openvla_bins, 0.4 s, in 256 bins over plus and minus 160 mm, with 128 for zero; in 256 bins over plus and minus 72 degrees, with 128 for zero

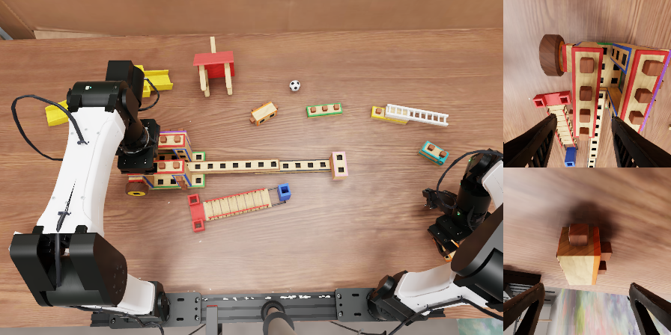R 472 175 806, 21 72 66, 91 -38 13, 78. L -218 -16 753, 1 34 94, -3 -94 34, 53. Camera 872, -1 -34 -94

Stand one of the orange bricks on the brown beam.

130 140 143 128 129 128 222 128 128 128 128 128 128 150
